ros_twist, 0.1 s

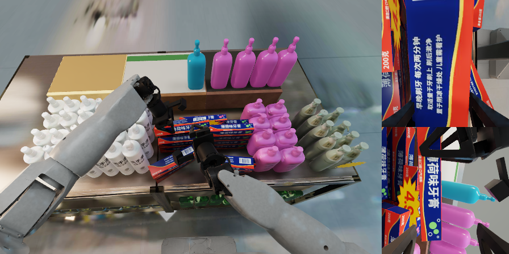R 489 32 350, 87 28 -41, 38 16 91, 65. L 562 125 277, -20 -41 -89, -97 -2 23, 52. Base. Head 0 58. Camera 161 61 934, 52 -2 -85, -2 -100 1

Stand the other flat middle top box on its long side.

right_twist: {linear: {x: 0.000, y: -0.005, z: -0.004}, angular: {x: 0.00, y: 0.00, z: 0.00}}
right_gripper: {position: 0.066}
left_twist: {linear: {x: 0.017, y: 0.026, z: 0.014}, angular: {x: 0.02, y: -0.03, z: 0.03}}
left_gripper: {position: 0.027}
cmd_vel: {linear: {x: 0.000, y: 0.000}, angular: {z: 0.00}}
head: {pan: 0.00, tilt: 0.00}
